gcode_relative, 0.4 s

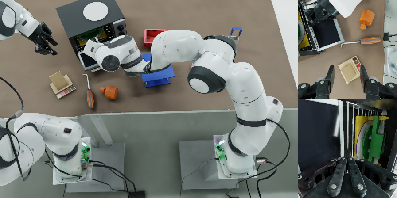R 486 269 105, 72 31 -62, 57 24 79, 2. L 335 406 291, 2 -34 -94, -100 -8 0, 45. Camera -317 18 1165, 42 0 -91, -2 -100 -1

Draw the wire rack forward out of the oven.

T1 G91 G1 X-9.5 Y-4.8 Z0.4 A-1.0 B1.9 C-0.1 S0.0
